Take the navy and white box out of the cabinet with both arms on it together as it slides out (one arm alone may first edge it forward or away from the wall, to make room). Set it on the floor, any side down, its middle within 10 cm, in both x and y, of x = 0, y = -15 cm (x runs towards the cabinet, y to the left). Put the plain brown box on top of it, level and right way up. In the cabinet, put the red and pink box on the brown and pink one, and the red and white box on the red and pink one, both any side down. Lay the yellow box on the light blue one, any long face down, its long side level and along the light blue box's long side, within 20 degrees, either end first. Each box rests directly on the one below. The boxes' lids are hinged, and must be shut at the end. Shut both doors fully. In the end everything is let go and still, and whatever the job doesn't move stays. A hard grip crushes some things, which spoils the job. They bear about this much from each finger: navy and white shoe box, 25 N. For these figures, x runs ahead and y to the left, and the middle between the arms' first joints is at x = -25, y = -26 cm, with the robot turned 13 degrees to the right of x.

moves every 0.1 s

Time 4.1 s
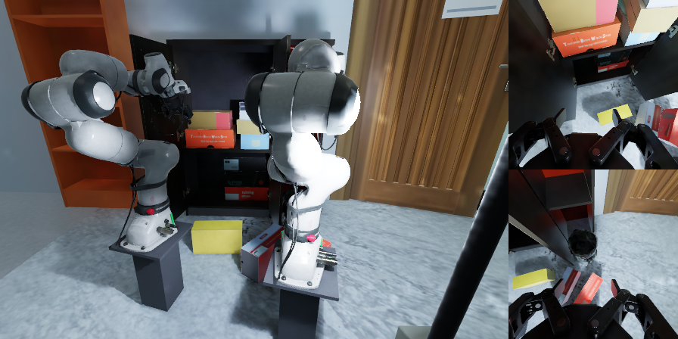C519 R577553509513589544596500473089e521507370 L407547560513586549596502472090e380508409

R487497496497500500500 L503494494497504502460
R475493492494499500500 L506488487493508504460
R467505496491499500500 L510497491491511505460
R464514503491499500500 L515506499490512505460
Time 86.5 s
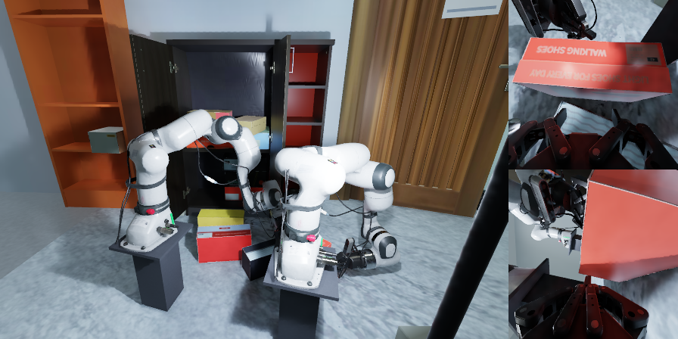C519 R580694473401506489503597525000e609580469 L549696506533589468429501429088e463546514

R489496499 L512508495502509493500
R486496499 L513511493502508493500
R486497501 L514509492501505494500
R486498503 L515505490500503496500
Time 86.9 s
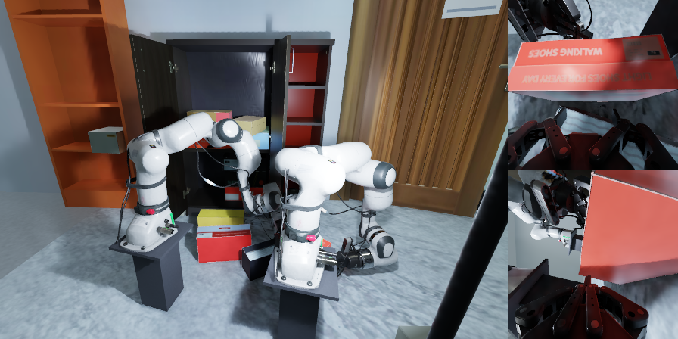C519 R578694473401506489503597526000e610578469 L550699505534589468425505434088e463549514

R489498504 L514501491499502497500
R491498504 L514498492499502497500e500507502
R492499505 L513498492499502497500e500506501
R491499505 L513498491
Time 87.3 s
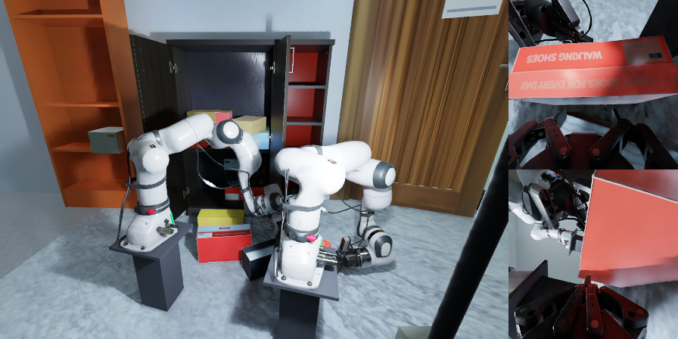C519 R576694475401506490503596527000e609578470 L552699503534588468424506436088e464551514

R491499506 L512499490
R490499507500500499500 L513499489
R490499508e501492501 L513498488
R492499507 L512498489
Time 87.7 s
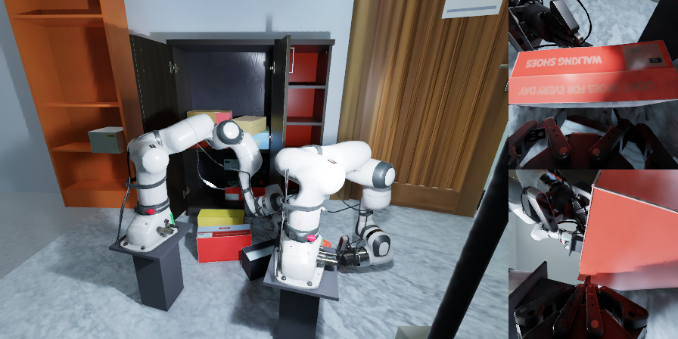C519 R574693477401505490502596528000e609577470 L554699501535588467424506436088e464551513

R493500505 L510499492
R495499502 L509499494
R497499500 L508499496
R497499500 L507500497
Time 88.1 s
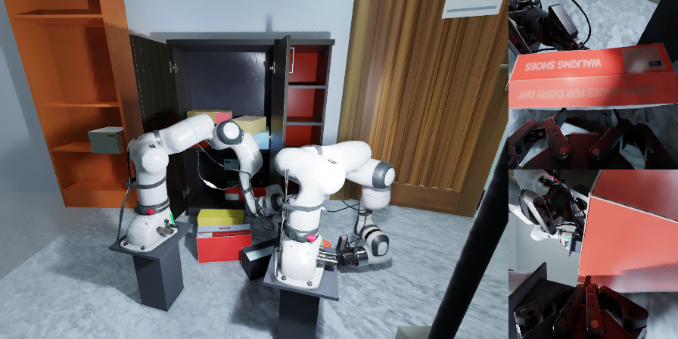C519 R573693477401505490502596528000e609577470 L554699500535588467423507436088e464551513

R497499500 L507500496
R497499500 L506500496
R498498500 L505500496
R498498501 L505499496
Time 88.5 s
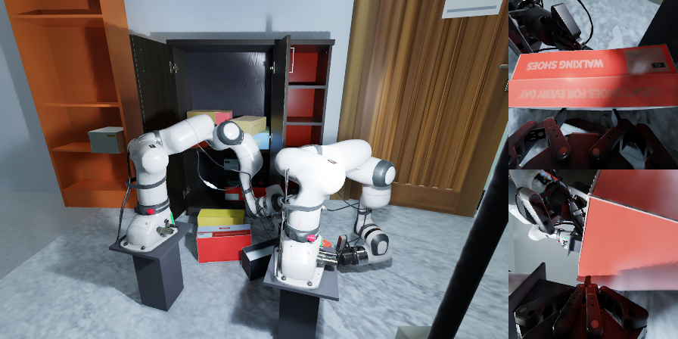C519 R573693477401507489504596527000e610576470 L555699500536587467424507435088e465552513

R498499502 L503499496
R498500503 L502499497
R499500503 L501499497
R499500503 L501499497
R499500503 L501499497
R499500503 L501499497
R499500503 L501499497
R499500503 L501499497
R499500503 L501499497
R499500503 L501499497
R499500503 L501499497
R495499509501502501500 L505497490497501499500
R491498516501504502500 L509495483496501499500
R489496520501505503500 L512493479495501498500
R487493524502506504500 L515491475494501498500
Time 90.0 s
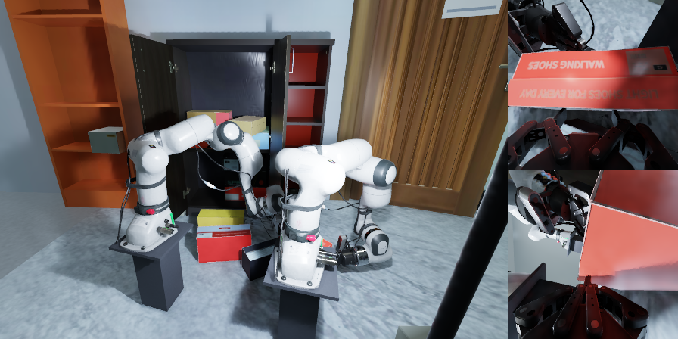C519 R573693477401507489504596527000e610575470 L556699500536587467424507435088e465552513

R487482523501506504500 L516480474494502498500
R487471522501506505500 L518470473494502498500
R488460521501506504500 L518459473494503497500
R488451520501506504500 L519448472494504497500
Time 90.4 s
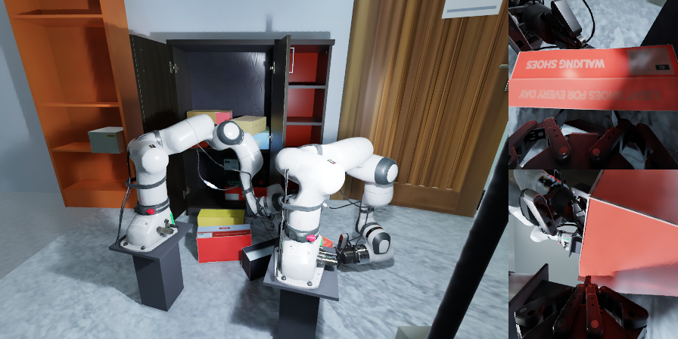C519 R574689477401506491504596527000e611571469 L557697501537587467424508435089e464551513

R488443518500507503500 L519437471495505496500
R487438516500507502500 L517428470494507495500
R484453515500506501500 L514438469494506496500
R484451515500508500500 L513433469494508496500
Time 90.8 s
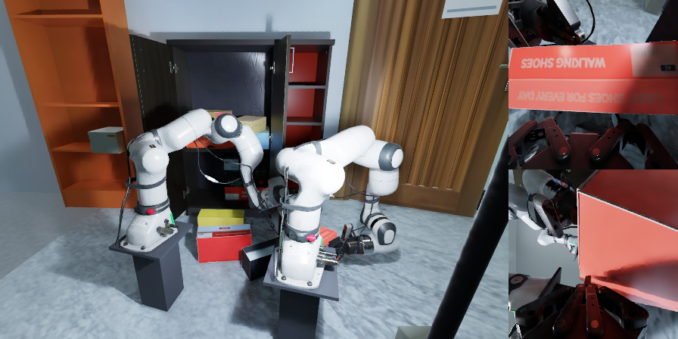C519 R576674477400506494504596527000e612557468 L560686501538586467422510438089e463543512

R485449515499509500500e496444495 L514429469494510495500
R480445517499511499500e493439493 L509423472494512494500e477452506
R481459518499510499500 L508434473495510495500
R477458522499511499500 L502431477495511495500
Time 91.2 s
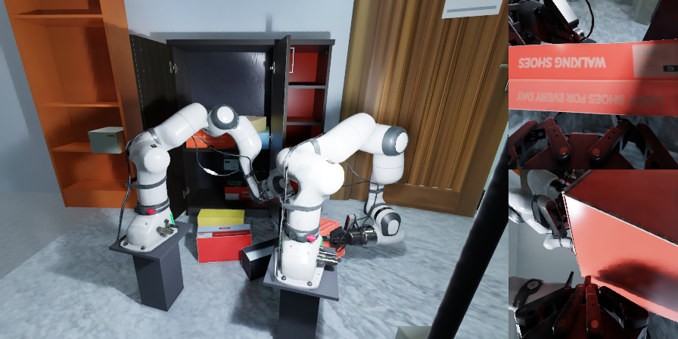C519 R575659475400505498505597525000e611543465 L562673500539584463418513444089e459534514

R465464529499511500500 L488436484495511496500
R453466535498512501500 L475437490495511497500
R445474540499511501500 L464444495495510499500
R442483542499510501500 L458450496495508500500
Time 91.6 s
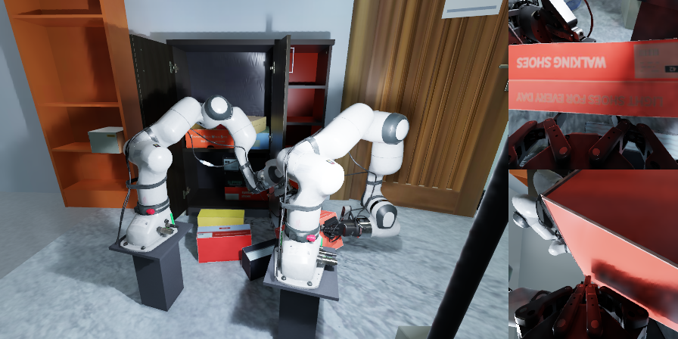C519 R568648478400502502503597524000e609532464 L557664503538583459415515450089e453527517

R450492538499509500500 L463458492495506501500
R451499537499508500500 L463463491496505502500
R452502537499508500500 L462467491496505502500
R457505536499508499500 L467469490496505502500
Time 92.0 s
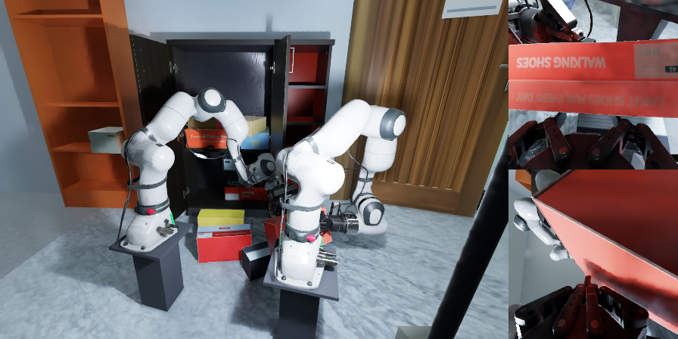C519 R553643483400498505499597524000e606528466 L544659509535583457412513454089e444519520

R455505538499508499500 L464470491495505502500
R454505539499508499500 L462470493495505503500
R458505537500507499500 L467471491495504502500
R456505538500508499500 L464471491495505503500
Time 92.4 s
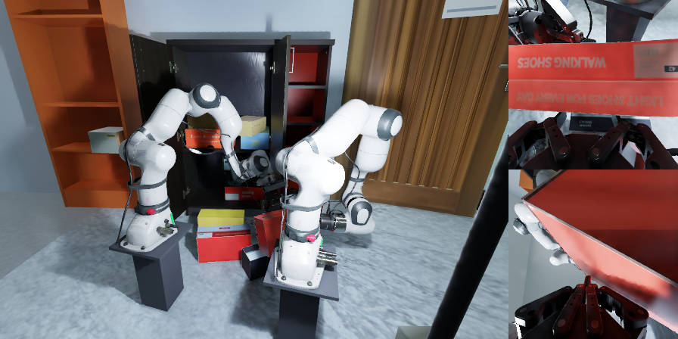C519 R541641488400494508496597523000e604528468 L533657514532584455410511457089e438514521

R455505538500508499500 L462471492495505503500
R460507537500508498500 L467473489495505503500
R458507538500509498500 L464473490495505503500
R456508539500509499500 L462474491495506503500e473476493
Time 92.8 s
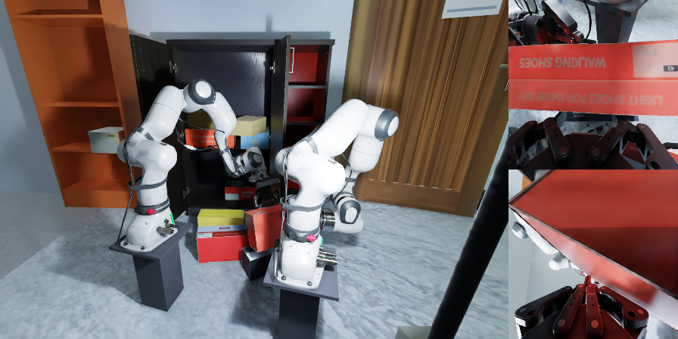C519 R530639492401491510493597522000e602528471 L522654519529584454409509461089e432510522

R461508537501509498500 L466476488495505503500e476478493
R459509538501510499500 L463477489494506503500
R457510538501511499500e493511517 L461478489494507503500
R462511537501511499500 L465479487494507503500
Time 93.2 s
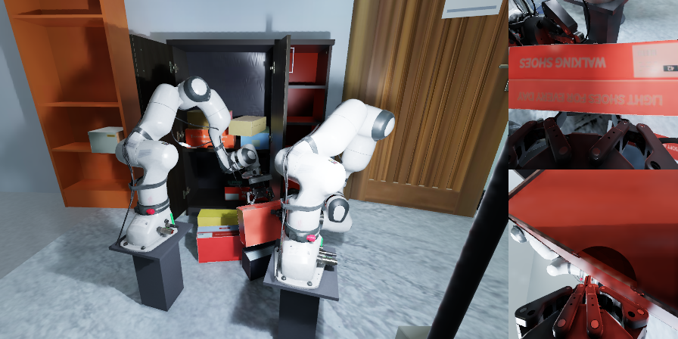C519 R520637496402489513492597521000e601527473 L513653523525584452407508465089e427507523

R460513538501511499500 L461480488494507503500
R459514539501511500500 L458482488494507503500
R464515538501511500500 L461483487495506503500
R461516539501511500500 L457485487495506504500
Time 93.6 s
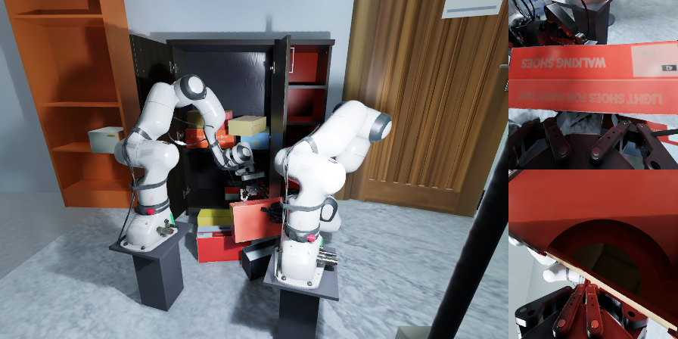C519 R507636500403486518490597521000e599529476 L503651528522583449404508472089e421505523

R459516541501512500500 L454486487495506504500
R464517539501511499500 L457486486495506504500
R462516540501511499500 L454486486494506504500
R461517542500512499500 L452487486494506504500
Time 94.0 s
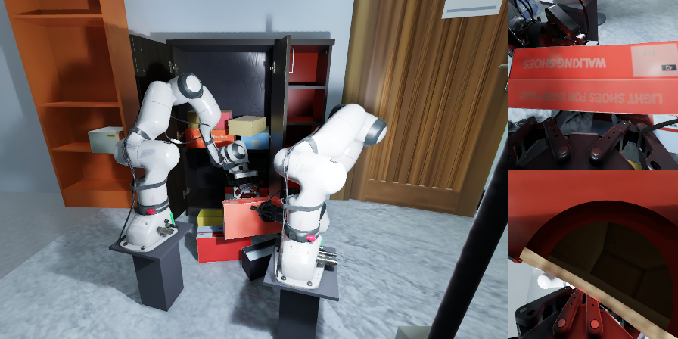C519 R495636504404484522489597521000e598533480 L493650532519583448403508477089e417503523

R466517541500512499500 L455488485494505503500
R464517541500512499500 L452488485494505503500
R462518542501512499500 L449489485495505503500
R467517541501511499500 L453489483495505504500
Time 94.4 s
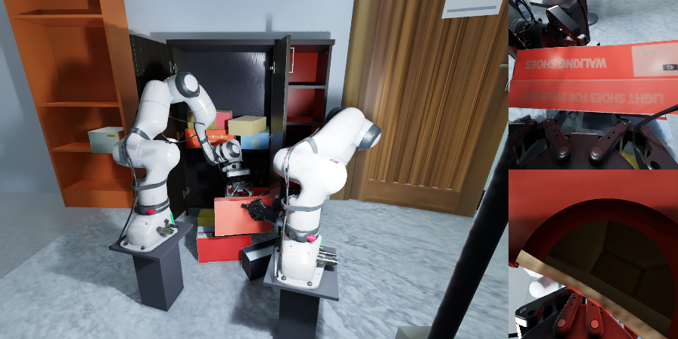C519 R483635508405484527489597521000e596537484 L483650536517583447402508482089e413502523

R465519542501511499500 L450490483494505504500e479486490
R464520543501512499500 L447491484494505504500e477488492
R473521542501511499500 L456492483494504503500
R474524542501511499500 L456495482494504502500
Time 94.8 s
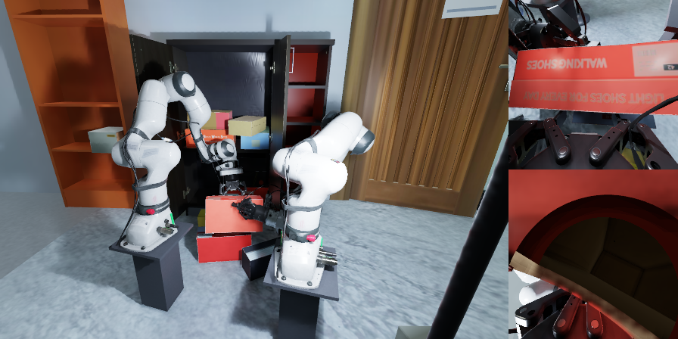C519 R472635512406483530489597520000e593542488 L473650540514583446401507486089e409501524

R475526542501511499500 L457497483495504502500
R476530542501511498500 L458501482495504503500
R477532542501511499500 L457504481495504503500e479498502
R481536540501510498500 L460508480494504503500e478502506
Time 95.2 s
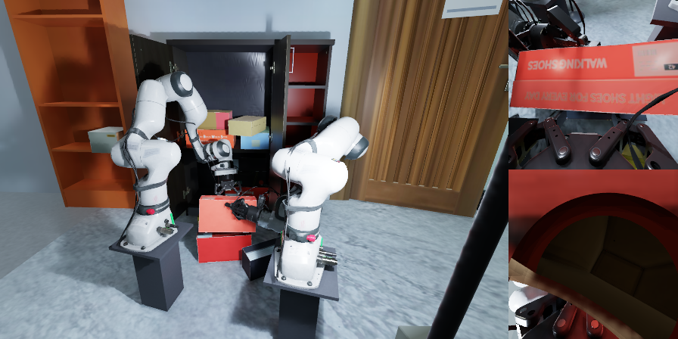C519 R463637514407482533488597520000e590549492 L465651542512584447401507490089e406501525

R485539540501510498500 L464511479494503502500
R492544538501510497500 L470516477493502502500
R499548537500510496500 L476520475493501502500
R503546531500509495500 L482516480495501502500e483512513
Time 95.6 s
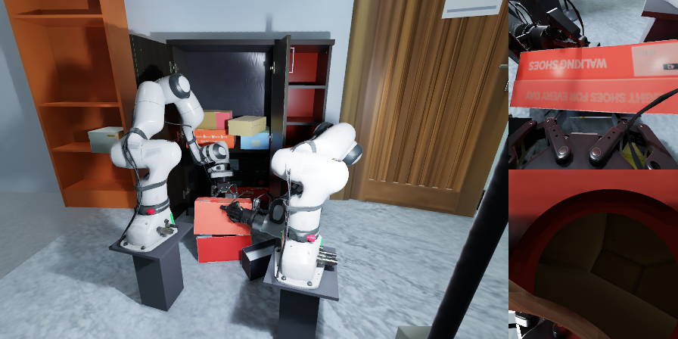C519 R458642515407482533488597520000e588555495 L460656543511584447401507492089e402504528

R507543525500508494500 L485512484496500502500e483510510
R508538518500507495500 L487506491497499502500
R509534512500506495500 L488502496498497501500
R508531508500505495500 L488500500499497502500
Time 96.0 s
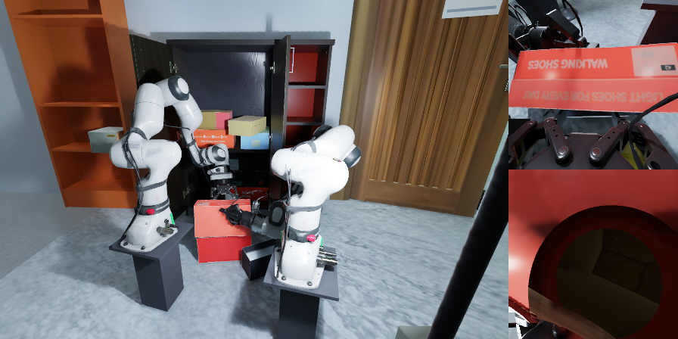C519 R457645515407483533489597520000e587558495 L460658544511584447401508493089e400506530

R507529504501504495500e491509506 L487500503499497502500
R506528501501503495500 L486500506500497502500e482504504
R505527498501503495500 L485500508500498502500e480505504
R505526496501502495500 L484501510500497502500
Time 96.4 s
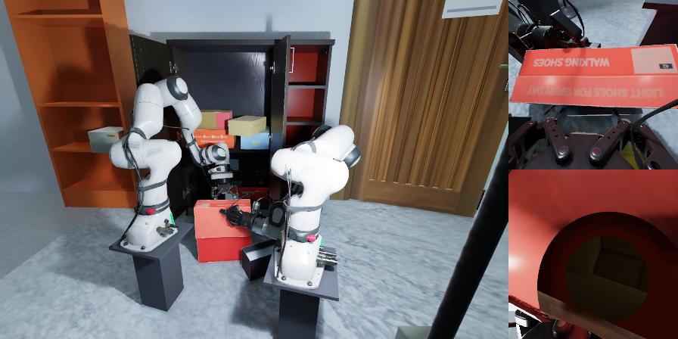C519 R457646514407484533490598520000e587558496 L460657545510585448401508493089e398507531

R504525495501502496500 L484502511500497501500
R504523495501502496500 L483503510500497501500
R505522496501502496500 L484503506
R505522498501503496500 L485502503
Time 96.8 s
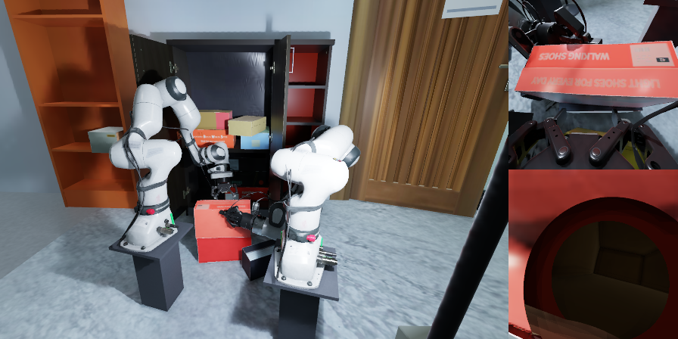C519 R457647513407484532490598519000e586558496 L460658548512585449401508491089e396507531

R506521498501503496500 L485502501e487503502
R506521499501503496500 L485502501e487503502
R506521499501503496500 L484503501
R505519500501503497500 L484503500499498502500
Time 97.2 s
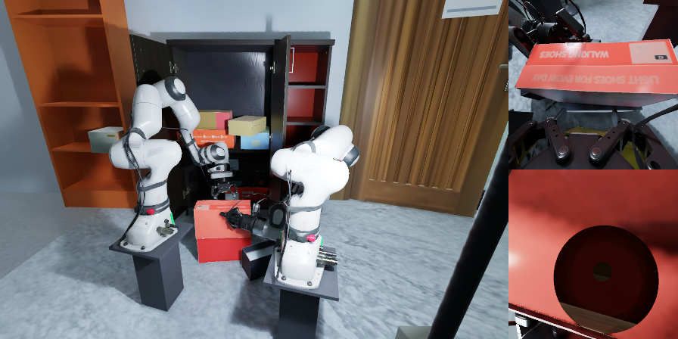C519 R458650512407486533493598520000e586559496 L459658548511585449401508491089e395508532

R503513502501502498500 L485503499
R500508504 L490501498
R499504505 L495499496
R499501504 L498498496
